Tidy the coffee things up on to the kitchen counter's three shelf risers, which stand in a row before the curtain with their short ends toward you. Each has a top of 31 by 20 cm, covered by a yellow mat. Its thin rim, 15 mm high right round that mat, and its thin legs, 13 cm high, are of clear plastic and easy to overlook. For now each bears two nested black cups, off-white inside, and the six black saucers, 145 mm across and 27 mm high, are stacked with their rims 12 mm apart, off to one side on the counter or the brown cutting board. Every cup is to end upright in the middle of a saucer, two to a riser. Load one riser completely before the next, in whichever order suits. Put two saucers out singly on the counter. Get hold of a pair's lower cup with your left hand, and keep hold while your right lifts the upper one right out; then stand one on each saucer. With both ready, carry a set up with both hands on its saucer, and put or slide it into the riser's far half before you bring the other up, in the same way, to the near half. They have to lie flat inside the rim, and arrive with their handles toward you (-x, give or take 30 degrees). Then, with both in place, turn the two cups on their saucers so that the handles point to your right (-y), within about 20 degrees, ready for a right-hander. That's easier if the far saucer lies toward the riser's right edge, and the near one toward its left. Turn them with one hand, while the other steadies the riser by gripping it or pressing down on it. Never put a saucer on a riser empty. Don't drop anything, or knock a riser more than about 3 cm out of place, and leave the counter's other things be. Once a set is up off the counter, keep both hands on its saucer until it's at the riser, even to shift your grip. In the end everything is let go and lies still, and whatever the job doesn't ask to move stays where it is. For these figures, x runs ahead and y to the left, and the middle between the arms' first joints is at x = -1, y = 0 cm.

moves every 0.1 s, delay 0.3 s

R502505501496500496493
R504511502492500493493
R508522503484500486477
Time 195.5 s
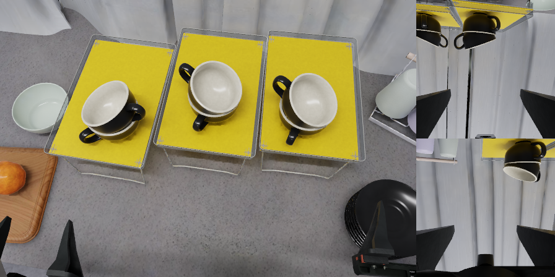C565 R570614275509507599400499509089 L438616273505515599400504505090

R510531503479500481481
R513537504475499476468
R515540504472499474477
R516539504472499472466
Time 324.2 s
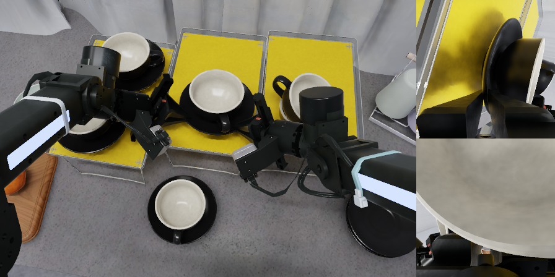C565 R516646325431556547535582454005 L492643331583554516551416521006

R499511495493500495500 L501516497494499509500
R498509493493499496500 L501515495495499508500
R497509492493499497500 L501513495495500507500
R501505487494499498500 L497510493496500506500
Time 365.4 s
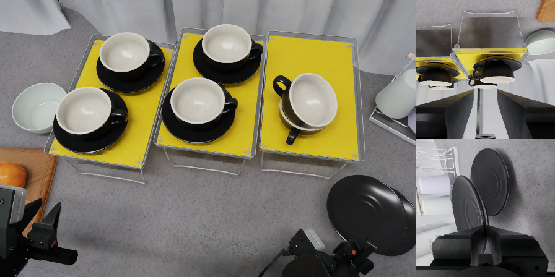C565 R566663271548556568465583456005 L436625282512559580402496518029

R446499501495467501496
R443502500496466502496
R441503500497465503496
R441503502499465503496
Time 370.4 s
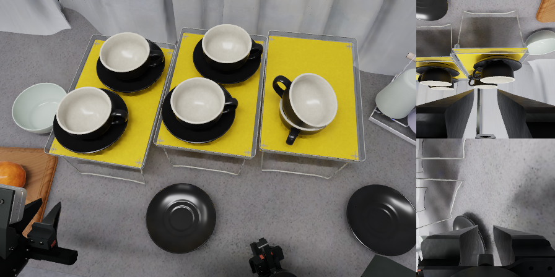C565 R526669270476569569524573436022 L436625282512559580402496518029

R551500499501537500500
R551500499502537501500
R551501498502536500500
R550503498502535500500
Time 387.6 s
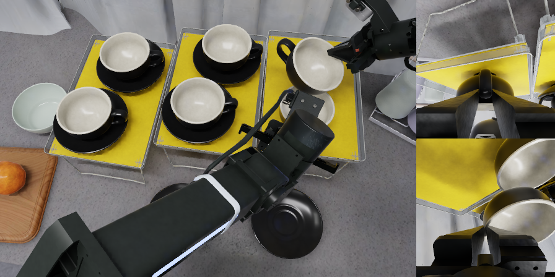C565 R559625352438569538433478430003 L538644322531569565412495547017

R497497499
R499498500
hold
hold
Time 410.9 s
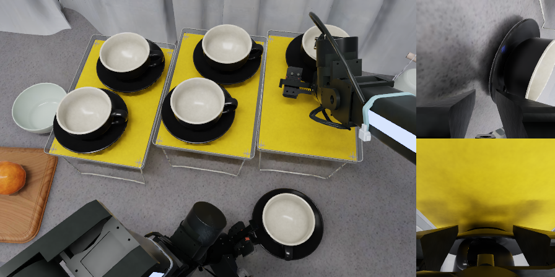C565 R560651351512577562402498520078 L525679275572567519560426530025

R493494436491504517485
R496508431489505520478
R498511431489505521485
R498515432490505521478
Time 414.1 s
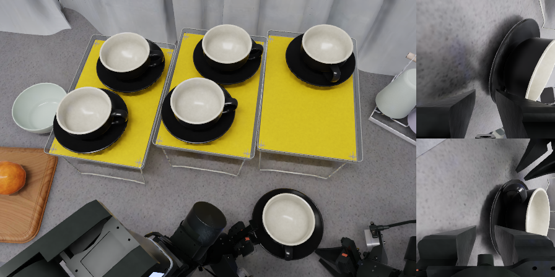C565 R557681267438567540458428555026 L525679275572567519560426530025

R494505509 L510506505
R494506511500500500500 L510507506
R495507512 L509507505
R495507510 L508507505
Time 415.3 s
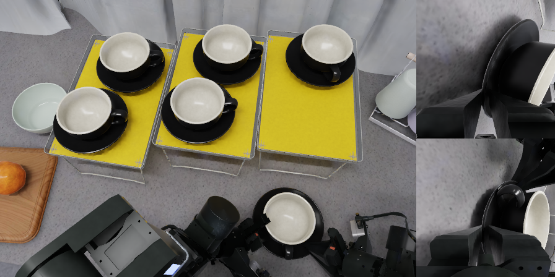C565 R552683272435565540459426554008 L532681278574565518559425530009

R503503500 L498502500
R503503500 L498502499
R503498500502501500493 L498497499502500497493
R503492500506501503493 L497492499504500493493
R502486499511501507493 L498485500507500488493
R501480503516500510493 L498481502509500485494
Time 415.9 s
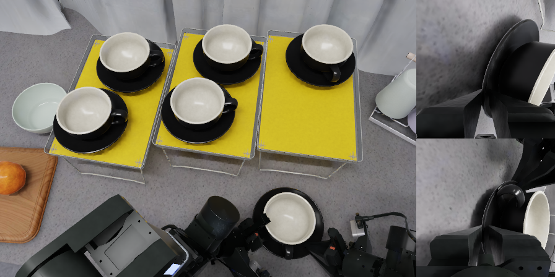C565 R552683272435565540459426554008 L532681278574565519559425530008

R498464508517499508494 L495466505509499486494
R496449511517498506495 L493451507508498488495
R495438516513496503496 L492438510506496493495
R495436518508494502496 L492435511503495496495
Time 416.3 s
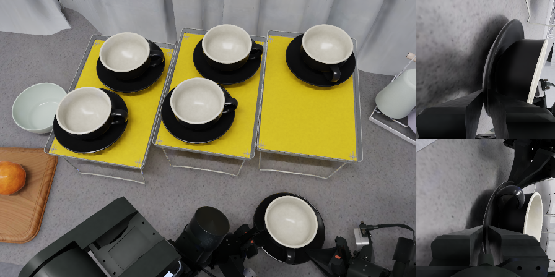C565 R551680269430557544468420551006 L531677275581555521550417525006

R497438523505493501496 L492439515501494498496
R498442526504492501496 L494444518499493498496
R503450536504491501496 L499451528500492498496
R507455545505491501496 L503456536501492498496
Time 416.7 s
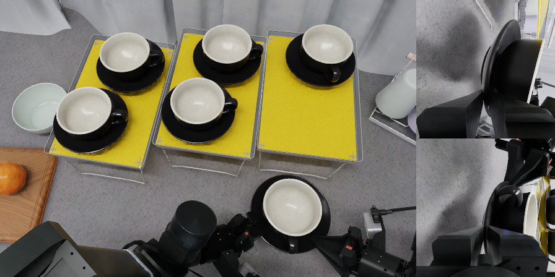C565 R549659273426550546468415542005 L528656279583548529543412522006

R511467553505491501496 L508468544501492498496
R514477557505491501496 L511477549501492498496
R518491558505493501496 L514490551501494498496
R519499558506494501496 L516498551502495498496
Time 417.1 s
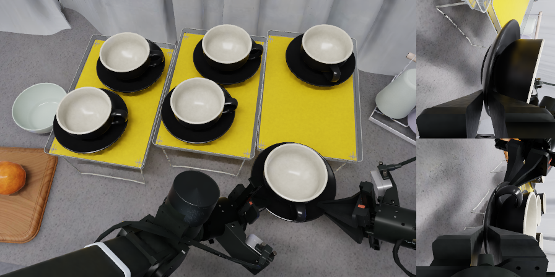C565 R550643286422550537464415539005 L528641290579548538540413528006

R517505551506495501496 L514504546502496498496
R515506545507496501496 L512506540503497497496
R512505534506498500496 L509505531502499498496
R510503527506499500496 L507502524
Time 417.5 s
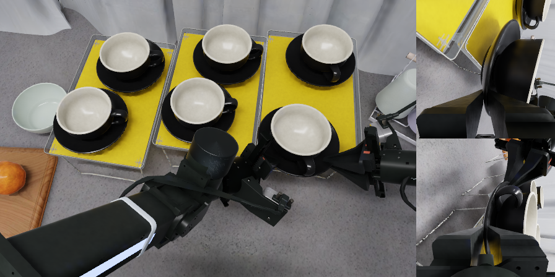C565 R555643306418550529462416537005 L534641308575549544538413532006

R506497518506500500496 L504496515
R504493511507500500496 L501493509503501499496
R503492509507500500496 L500491506503501499496
R503492509507499500496 L500491506503500498496
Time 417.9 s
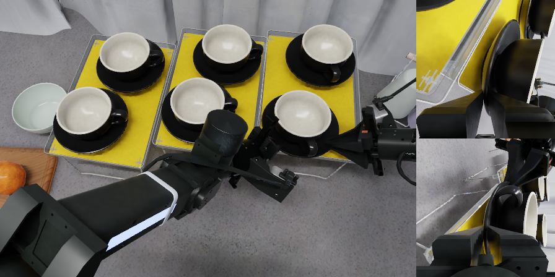C565 R559648316418551527460416537005 L537646317574550545537414534006

R503492508507499500496 L500491506503500498496
R503492508507499500496 L500491506504500498496
R503493507507500501496 L500492504503501498496
R503494506506500500496 L500493504502501498496
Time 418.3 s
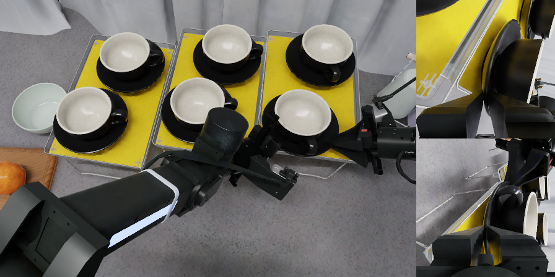C565 R559648317418551527460416537005 L537646318574550545538414534006

R503496504504500500496 L501495502
R503496504 L501495501
R503497503 L501496501
R503497502 L501497500
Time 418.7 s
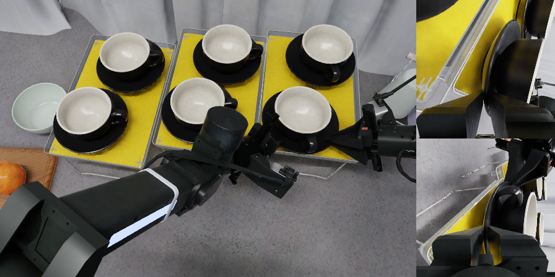C565 R559648318418550528460415534005 L537645319574549546538413532006

R503498502 L501497500
R503498502 L501497500
R504501506500500498496 L502500503498501501496
R505504509499500495496 L503503507496501503496
R505507509497500494496 L502507507495501504496
R504511507496500493496 L501510504494500505496
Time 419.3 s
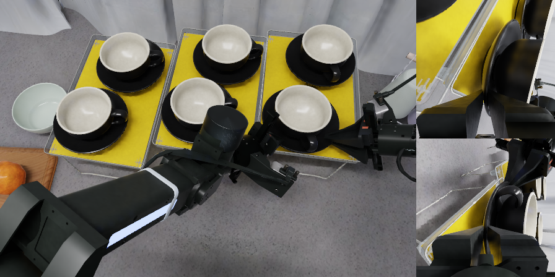C565 R559647318418550529460415534005 L537644319574549546537413532006

R503512503496500494514 L500511501496500504514
R503512501497500495505 L500510499498500503505
R500508499497500497505 L500507499498500503505
R493505493493500500500 L502501500497500502500
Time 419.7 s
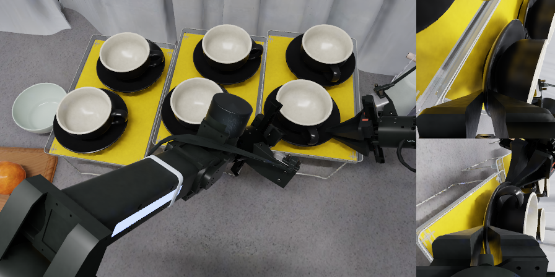C565 R560648322420554528456417535006 L538645323573553543541416536007

R491504491492500501500 L501501499496499502500
R491502491492500502500 L501501499496499502500
R496498487492500503500 L498499496497499501500
R501494483493500504500 L496497493
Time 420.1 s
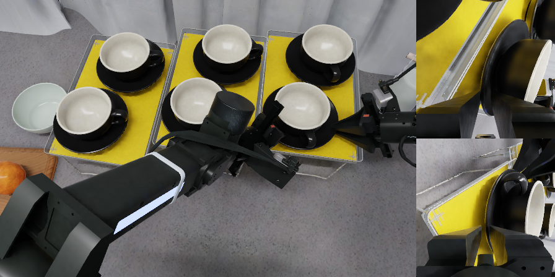C565 R563650325426560530449420533012 L538647322571558541545419537013

R504483483495500501500 L494492490
R505475485497501498500 L493487491
R495470501501504490505 L493484491501495500500
R486471515503506483505 L494483491502492501500
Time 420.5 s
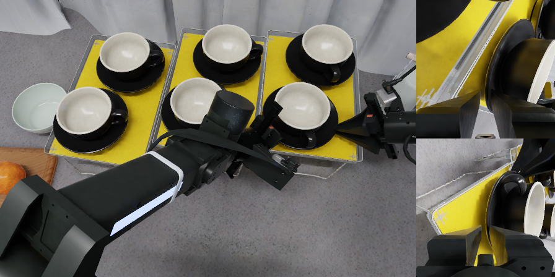C565 R566648323427562529448422535012 L536647321569560540547421539013

R480475530505508478506 L499487496504485502494
R480479536506509477500 L504491500505481503494
R483487537505510477500 L506501504505480503491
R483492538505510476500 L505507506505481502495
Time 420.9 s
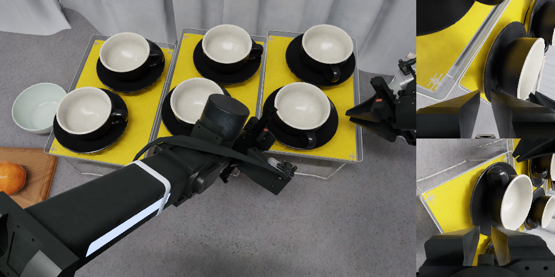C565 R566636327443573538434432532017 L533642318565561546546420539012

R483496539506510475500 L505513506503487500500
R483501538505510474500 L503518505501492500500
R484503538505510474500 L503515504500496499500
R485504538506510473500 L504511503500498498500
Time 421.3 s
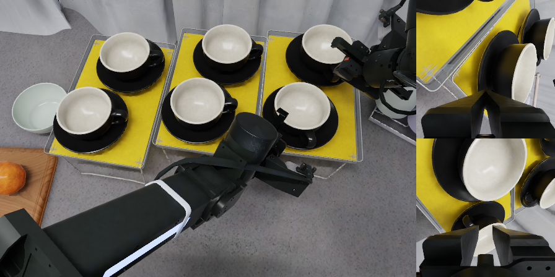C565 R561627344474580554417453531019 L535643319551559562543420542000

R486508536506509473500 L505509502499498497500
R487512535506509471500 L504510501499499497500
R491519529505508474500 L503511500
R494524523504507477500 L503512499
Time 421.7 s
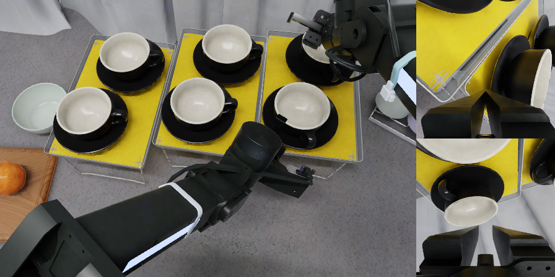C565 R555624361510575566409480537019 L535649320547560565542420543000

R497529514501504486500 L502511497
R500531507499502493500 L501510495
R498525501 L501510494497499500500
R495517498 L501511494497499500500
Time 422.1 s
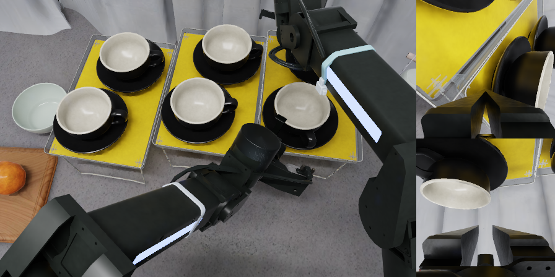C565 R552627374538559571411505544019 L535650322548557566540418541000

R494514497497499501500 L500511495497499500500
R493514496496499501500 L499510495497499500500
R493515495496499501500 L499510494497500501500
R493516495496499501500 L499509495497500501500
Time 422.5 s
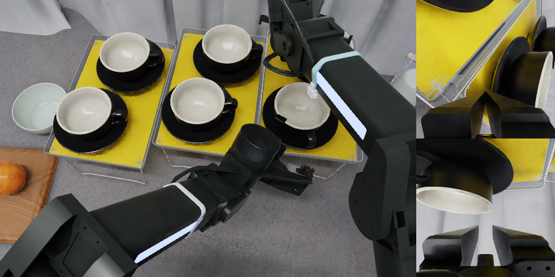C565 R554631376542556571412508546019 L536650322548557567539418541000

R495514496496499501500 L499508495497500502500
R495507498 L499508495497501502500
R496503499 L500508495497501502500
R498501500 L500508495
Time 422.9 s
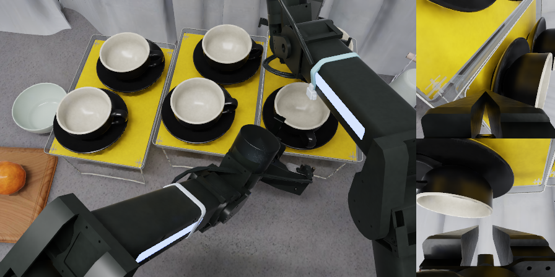C565 R554633375542557570412509546019 L536650322548556567538417542000

L499507495
L499507495
L500507495
L500507495
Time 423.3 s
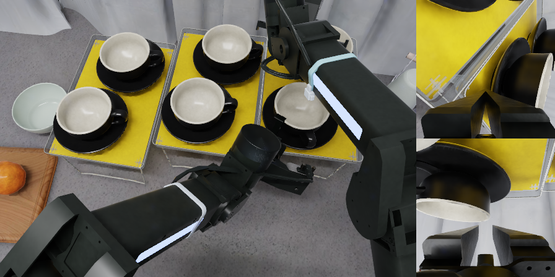C565 R553634375541558570411509545019 L536650322548556567538418542000

R501507503 L499507495
R502513507 L499507495
R503517508 L500507495
R504516507 L500507495
R504507505501501500481 L499507495
R503501503501500500481 L500507495
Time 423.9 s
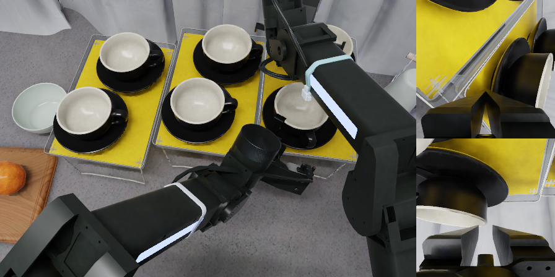C565 R552638376541559570411509545019 L536650322548556567538418542000

R501502500500500500492 L500507495
R501502499500500500494 L499507495
R500502499499500500494 L500507495
R500502499499499500494 L500507495
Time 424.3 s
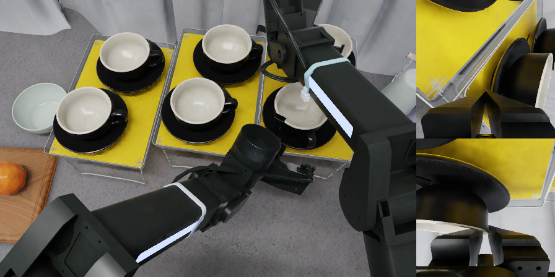C565 R554640378541558570411508546007 L536650322548556567538418542000

R501499500496495503494 L499507495
R502497500493491506494 L500507495
R497497496494481504494 L500507495
R494498491497473501494 L500507495
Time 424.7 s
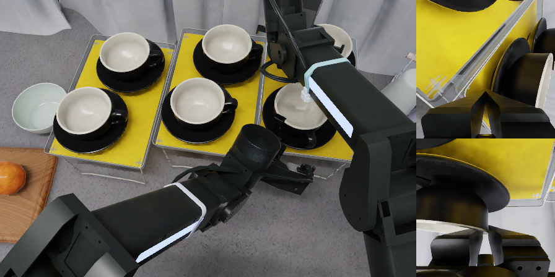C565 R554640378541559570411508545007 L536650322548556567538418542000

R490497489500467499494 L499507495
R489497489501464500494 L499507495
R489497487501463500494 L500507495
R489497486501463500494 L500507495
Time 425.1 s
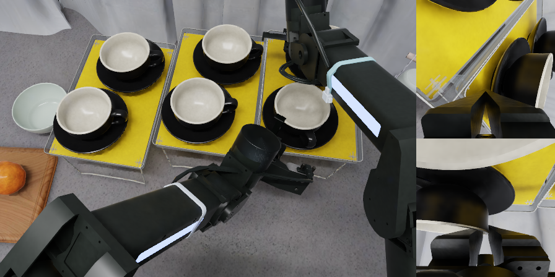C565 R554640375521565573403507523007 L536650322548556567538418542000

R491497485501462499494 L499507495
R492497484501462499494 L499507495
R494497483501462499494 L500507495
R495497482501462500494 L500507495
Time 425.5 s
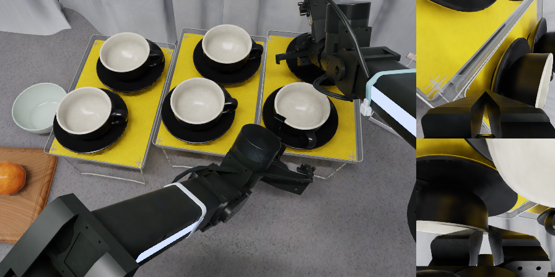C565 R553640370488565575402506480007 L536650322548556567538418542000

R498498482504464501494 L499507495
R500498481507465502494 L499507495
R502499484507472502494 L499507495
R502499487507478503494 L500507495
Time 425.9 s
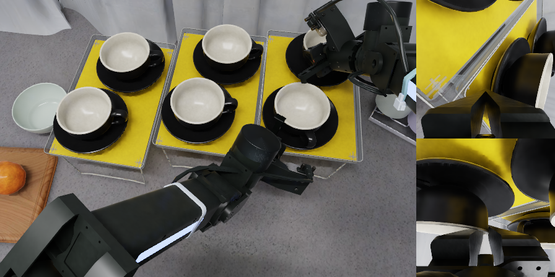C565 R554640364457565562420505440007 L536650322548556567538418542000

R500499492504487502494 L500507495
R499498496502494501494 L499507495
R499498499 L499507495
R498498499 L500507495
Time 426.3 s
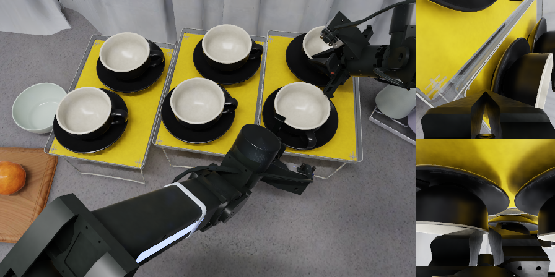C565 R556640359436559550443507418007 L536650322548556567538418542000

R498498499 L499507495
R499498500 L500507495
R499499500 L500507495
L499507495
L499507495
R500499500501499500517 L500507495
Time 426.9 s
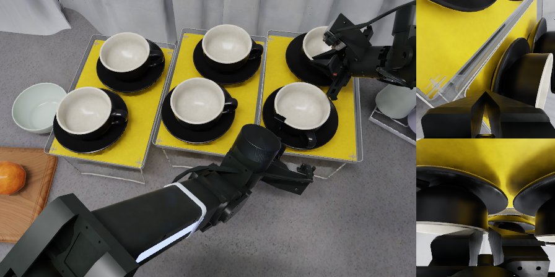C565 R556640359435559548445508417007 L536650322548556567538418542000

R499499500501499500517 L500507495
R499499500501500500513 L500507495
L499507495
R501499501 L499507495
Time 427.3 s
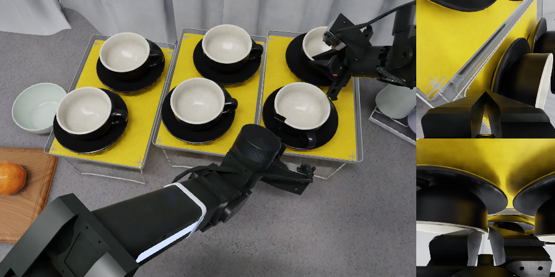C565 R555640359435558548446508417015 L536650322548556567538418542000

L500507495
L500507495
L499507495
L499507495
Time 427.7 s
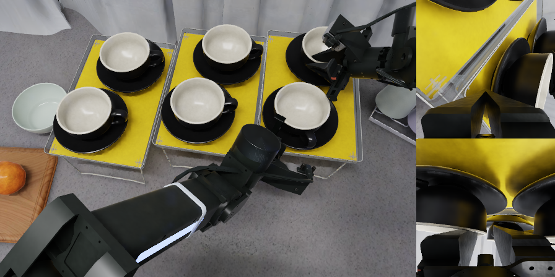C565 R555640359434558548446508416022 L536650322548556567538418542000

R504489498 L500507495
R506480496 L500507495
R507474490497509501500 L500507495
R508474485493517502500 L499507495
R506479480490528503500 L500507495
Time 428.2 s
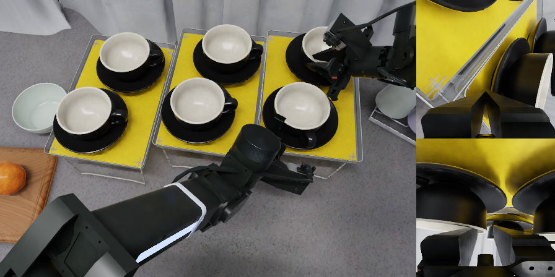C565 R556638358435558549445508417022 L536650322548556567538418542000

R503483477489535504500 L500507495
R500488475488538504500 L499507495
R500490475488539505500 L499507495
R502493473488540505500 L499507495
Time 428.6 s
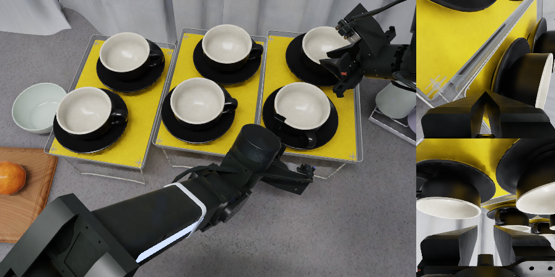C565 R558629351447562557427501432022 L536650322548556567538418542000

R502495471488541504500 L499507495
R501497471488541504500 L500507495
R501499469487541504500 L500507495
R503504469486541504500 L499507495
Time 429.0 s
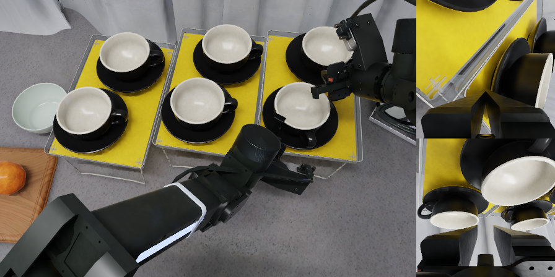C565 R556625339474571566404490474022 L536650322548556567538418542000

R504507469486542504500 L499507495
R505513475488538503500 L500507495
R506518481489534502500 L500507495
R507524490493523501500 L499507495
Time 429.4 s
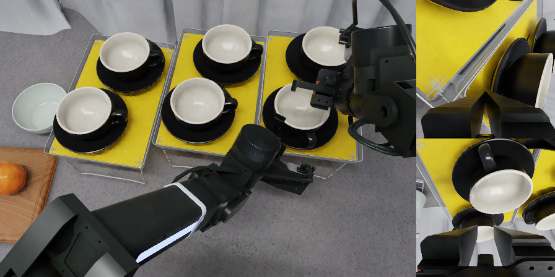C565 R554624328502580559404485524022 L536650322548556567538418542000

R508525496496513500500 L499507495
R505515500499506499500 L500507495
R503504502 L500507495
R504499502 L500507495
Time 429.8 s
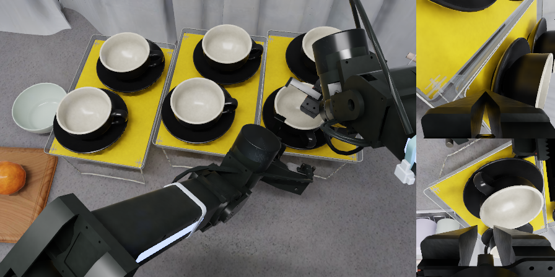C565 R554632323518588545419487558022 L536650322548556567538418542000

R504499502 L499507495
R504500501 L500507495
R503500501 L500507495
R502500500 L499507495
